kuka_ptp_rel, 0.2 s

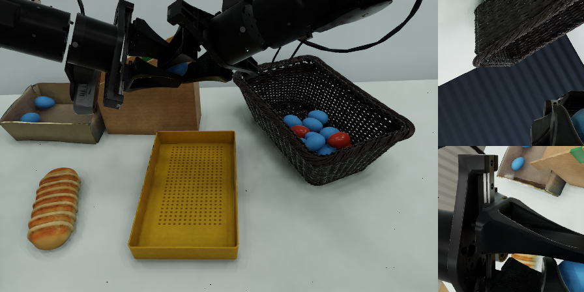R joints 27 123 -79 92 34 -62, 416 76 215, 28 79 -55, 37 -61 -70, 33. L joints -6 120 -69 -84 59 -19, 417 82 211, 24 -86 -45, 89 0 46, 30. Camera 29 13 416, 75 2 -66, 1 -100 -2

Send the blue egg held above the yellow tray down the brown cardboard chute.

R: GRIP(22.3)
L: PTP_REL {A1 0.02, A2 0.00, A3 0.14, A4 -0.21, A5 0.00, A6 0.24}
L: GRIP(0.0)
